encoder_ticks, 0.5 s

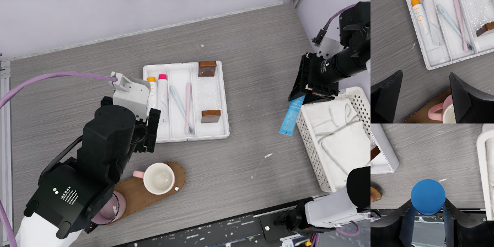R joints -17 105 103 -83 -14 7, 322 -354 182, 16 21 -96, -37 -89 -25, 33. L joints -42 85 85 -39 -15 -6, 331 64 249, 73 -30 -62, -45 -89 -9, 63. Camera 151 -18 774, 27 -4 -96, -22 -97 -2
1851,3241,3224,1102,1889,2131,33,1570,3019,3010,1601,1872,1983,63

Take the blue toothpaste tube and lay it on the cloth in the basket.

1733,3248,3160,1078,1985,1888,0,1664,3052,3077,1438,1987,1976,62
